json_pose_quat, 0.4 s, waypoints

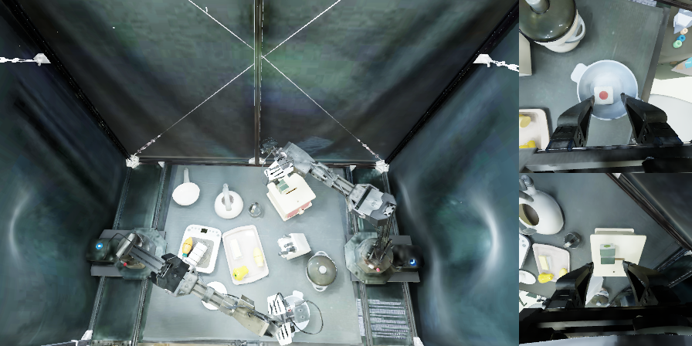R 264 -101 193, 1 1 -100, 56 -83 0, 54. L -216 -130 60, 14 -49 -86, -96 -29 1, 50. Camera -219 -10 1237, 44 0 -90, 2 -100 1
{"right": {"position": [0.264, -0.101, 0.193], "rotation": [0.005, -0.956, -0.294, -0.008], "gripper": 0.054}, "left": {"position": [-0.216, -0.130, 0.060], "rotation": [0.159, 0.777, -0.573, 0.208], "gripper": 0.050}}

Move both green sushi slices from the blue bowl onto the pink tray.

{"right": {"position": [0.262, -0.101, 0.194], "rotation": [0.005, -0.956, -0.294, -0.005], "gripper": 0.056}, "left": {"position": [-0.209, -0.127, 0.043], "rotation": [0.147, 0.780, -0.572, 0.205], "gripper": 0.051}}
